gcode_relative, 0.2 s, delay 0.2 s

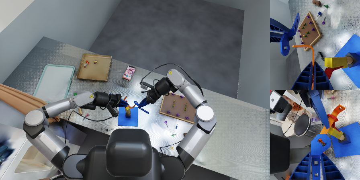R 350 -83 290, -38 70 -61, 78 -11 -62, 18. L 371 5 249, 4 -82 -57, -50 48 -72, 3. Camera 30 -36 1193, 43 -1 -90, 1 -100 2

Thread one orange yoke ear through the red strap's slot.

T1 G91 G1 X-2.4 Y1.3 Z-3.8 A-0.4 B-0.4 C0.4 S0.0
T2 G91 G1 X0.0 Y0.0 Z0.0 A0.0 B0.0 C0.0 S0.0
